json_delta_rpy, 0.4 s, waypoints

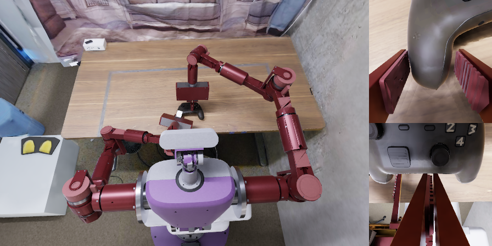R 471 -43 85, -24 1 -97, -3 -100 0, 0. L 449 30 24, 66 -11 -74, -29 -95 -12, 40. Camera -112 17 1037, 46 -1 -89, -5 -100 -1

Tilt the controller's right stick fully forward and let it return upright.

{"right": {"position": {"x": -3.4, "y": -7.6, "z": -7.5}, "rotation": {"roll": -0.1, "pitch": 0.3, "yaw": 0.0}}, "left": {"position": {"x": 0.1, "y": -0.1, "z": 0.0}, "grip": 0.00}}
